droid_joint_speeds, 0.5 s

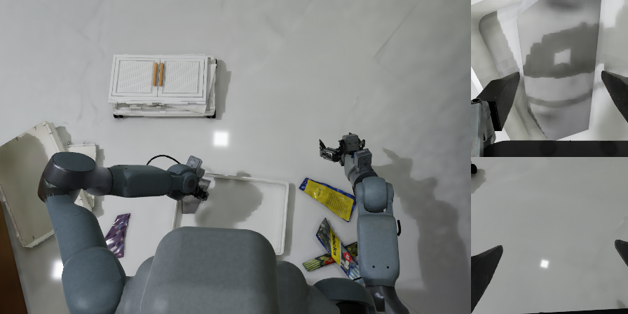R joints -71 60 33 93 18 -29 -20, 536 -326 224, 78 22 -59, 28 -96 0, 101. L joints 3 -58 89 -81 -115 23 -34, 367 143 22, 9 -3 -100, -36 -93 0, 75. Camera 36 -27 1518, 30 2 -95, 5 -100 0

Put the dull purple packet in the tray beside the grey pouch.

[0.00, 0.00, 0.00, 0.00, 0.00, 0.00, 0.00, 0.00, -0.22, 0.50, 0.02, -0.63, -0.07, 0.00, -0.23, 0.04]
